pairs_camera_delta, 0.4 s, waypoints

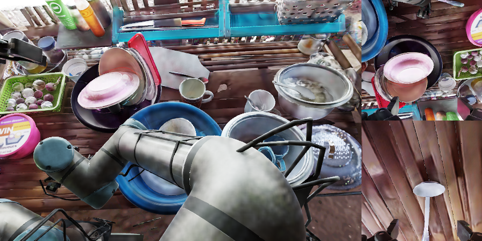R -388 171 735, -38 33 87, -27 85 -44, 87. L -342 -132 479, 6 0 100, -100 -7 6, 88. Camera 768, -3 -46 -89

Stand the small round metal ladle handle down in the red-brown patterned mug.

R: position x=-1 y=+1 z=+3 rotation rx=+0.0 ry=-0.1 rz=-0.2 grip=-4
